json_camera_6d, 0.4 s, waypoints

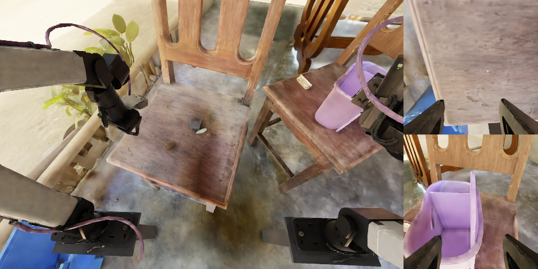R 451 -103 392, 73 -42 55, 67 63 -40, 52. L -240 -16 549, 1 51 86, 90 38 -23, 47. Camera 1034, -2 -51 -86
{"right": {"position": [0.451, -0.103, 0.392], "rotation": [0.176, -0.656, -0.734, 0.666, 0.629, -0.402], "gripper": 0.052}, "left": {"position": [-0.240, -0.016, 0.549], "rotation": [0.445, -0.775, 0.449, 0.896, 0.378, -0.234], "gripper": 0.047}}

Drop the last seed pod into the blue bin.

{"right": {"position": [0.451, -0.103, 0.392], "rotation": [0.176, -0.656, -0.734, 0.665, 0.629, -0.402], "gripper": 0.053}, "left": {"position": [-0.112, 0.007, 0.531], "rotation": [0.711, -0.609, 0.352, 0.703, 0.606, -0.372], "gripper": 0.047}}
